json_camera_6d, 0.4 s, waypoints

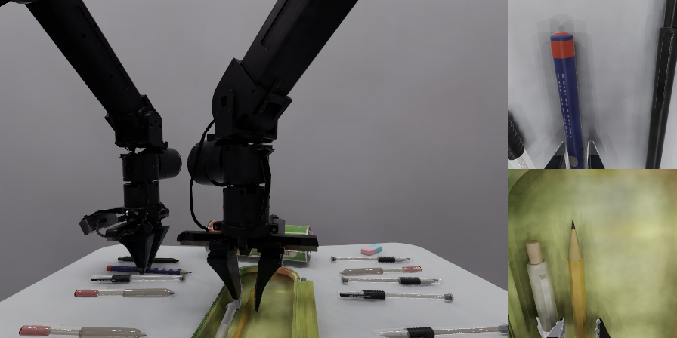R -8 164 335, 1 100 3, 99 0 -17, 20. L -187 167 468, 2 100 3, 16 -4 99, 12. Camera 190, -1 -100 -3
{"right": {"position": [-0.008, 0.164, 0.335], "rotation": [0.165, -0.035, 0.986, 0.986, 0.000, -0.165], "gripper": 0.020}, "left": {"position": [-0.187, 0.167, 0.468], "rotation": [-0.987, 0.017, 0.160, 0.159, -0.038, 0.987], "gripper": 0.012}}

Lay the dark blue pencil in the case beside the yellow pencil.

{"right": {"position": [-0.005, 0.134, 0.333], "rotation": [0.189, -0.032, 0.982, 0.982, -0.001, -0.189], "gripper": 0.020}, "left": {"position": [-0.188, 0.158, 0.467], "rotation": [-0.987, 0.010, 0.160, 0.159, -0.037, 0.987], "gripper": 0.000}}
